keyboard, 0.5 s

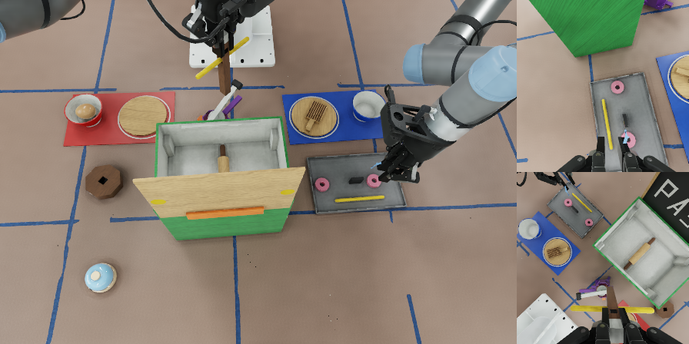R -41 426 428, -1 100 0, -66 0 -75, 17. L 313 665 309, -21 97 -8, 8 10 99, 22. Camera 810, 4 91 41, 100 -4 0

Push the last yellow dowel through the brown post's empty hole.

R> r1 e20 x17 L> d11 f13 s2 i2 q4 l4 x1
